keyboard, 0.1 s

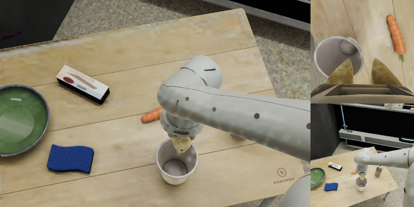R 58 942 347, 0 100 1, 10 -1 99, 49. Camera 1071, 0 91 42, 100 0 0

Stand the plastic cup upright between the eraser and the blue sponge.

> f2 s1 x41
